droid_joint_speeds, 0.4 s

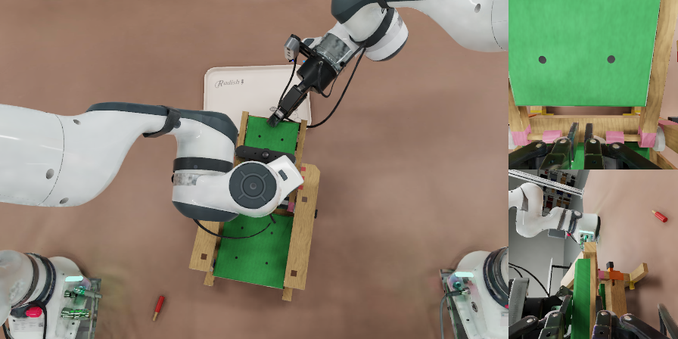R joints 7 31 28 -109 58 105 -56, 339 -24 212, -67 67 -32, 38 -7 -92, 26. L joints -54 11 -21 -131 27 144 -84, 175 8 134, 21 -4 -98, -20 -98 0, 8. Camera -82 7 1034, 35 2 -94, -1 -100 -2

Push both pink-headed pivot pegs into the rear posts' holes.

[0.00, 0.01, -0.01, 0.01, -0.01, -0.01, 0.00, 1.00, 0.01, 0.01, 0.00, 0.01, -0.03, -0.01, 0.02, 0.90]
